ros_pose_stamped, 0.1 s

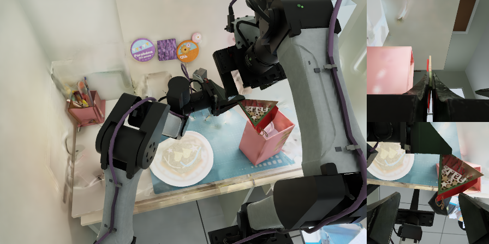R 263 -200 293, 52 3 -85, 13 -99 5, 87. L 334 -234 183, 10 -99 7, 3 7 100, 4. Camera -114 32 702, 60 -13 -79, -22 -98 -1
right_pose: {position: {x: 0.2628, y: -0.1999, z: 0.2931}, orientation: {x: 0.960, y: 0.071, z: 0.270, w: 0.005}}
right_gripper: {position: 0.0870}
left_pose: {position: {x: 0.3338, y: -0.2337, z: 0.1835}, orientation: {x: 0.680, y: 0.046, z: 0.022, w: 0.731}}
left_gripper: {position: 0.0036}

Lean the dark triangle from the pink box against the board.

right_pose: {position: {x: 0.2623, y: -0.1934, z: 0.2949}, orientation: {x: 0.943, y: 0.125, z: 0.307, w: 0.037}}
left_pose: {position: {x: 0.3288, y: -0.1893, z: 0.1891}, orientation: {x: 0.701, y: 0.021, z: 0.016, w: 0.713}}
left_gripper: {position: 0.0000}
